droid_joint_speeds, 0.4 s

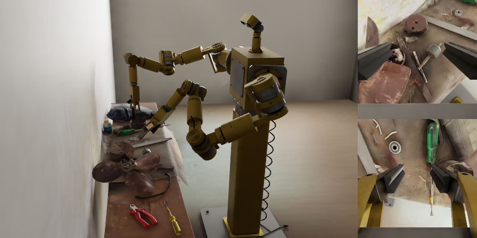R joints -23 59 59 -54 43 112 1, 554 -373 102, -1 -1 -100, 29 -96 0, 52. L joints 29 88 -29 -98 -29 96 -46, 502 40 166, 50 -39 -78, -63 -77 -2, 91. Camera 522 1772 886, -10 -93 -34, -99 11 0

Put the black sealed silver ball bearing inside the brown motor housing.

[-0.03, 0.30, -0.01, 0.19, -0.15, -0.19, 0.20, 0.43, 0.15, 0.36, 0.36, 1.04, 0.57, -0.77, -0.42, 0.00]
